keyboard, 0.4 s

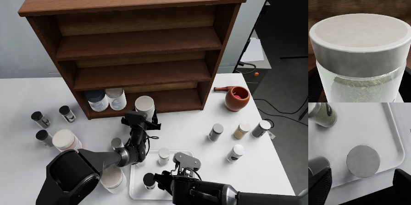R 68 658 134, 3 96 28, 93 8 -37, 73. L -51 669 433, 22 20 96, 98 -3 -21, 79. Camera 778, -2 81 58, 100 2 0

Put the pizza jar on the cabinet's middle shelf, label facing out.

L> a12 f3 s4 q5 x41
